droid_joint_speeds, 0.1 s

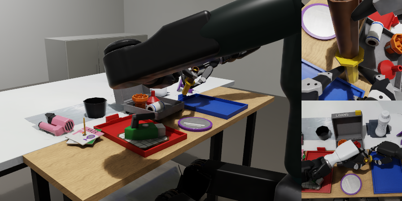R joints -69 -50 90 1 16 -5 -5, 445 -69 93, -5 67 -74, 83 44 34, 19, tips 20 73 204, 16 114 201, 3 69 135, -20 76 137, -43 84 138. L joints -62 39 -80 -8 -2 0 25, 401 -47 161, -16 -87 -47, 68 -44 59, 21, tips 7 89 184, 10 133 180, 20 97 133, 42 104 129, 65 111 125. Camera -164 746 349, 67 -68 -29, -72 -70 0

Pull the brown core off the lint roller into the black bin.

[0.00, 0.00, -0.01, 0.00, 0.00, 0.00, 0.01, 1.00, 0.000, 0.000, 0.000, 0.000, 0.000, 0.000, 0.000, 0.000, 0.000, 0.000, 0.000, 0.000, 0.000, 0.000, 0.000, -0.04, 0.13, 0.01, -0.33, -0.07, 0.20, -0.01, 1.00, 0.000, 0.000, 0.000, 0.000, 0.000, 0.000, 0.000, 0.000, 0.000, 0.000, 0.000, 0.000, 0.000, 0.000, 0.000]
